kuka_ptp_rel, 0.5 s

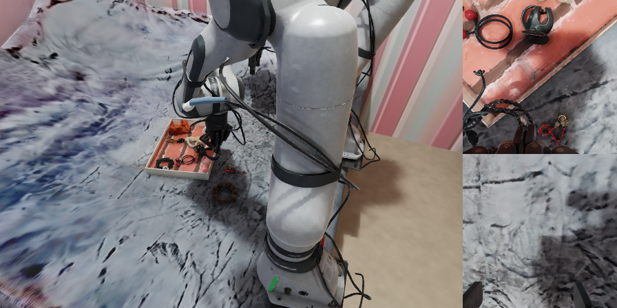R joints -6 -20 -16 -153 -7 133 -22, 370 -448 214, 0 0 -100, 11 -99 0, 89. L joints 3 6 -43 -147 9 153 -24, 343 4 107, 2 -1 -100, -42 -91 0, 7. Camera -21 701 767, 30 -69 -66, -91 -40 0

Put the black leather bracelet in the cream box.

R: GRIP(89.2)
L: PTP_REL {A1 -4.36, A2 11.13, A3 8.68, A4 8.03, A5 9.83, A6 1.02, A7 -13.55}
L: GRIP(0.1)
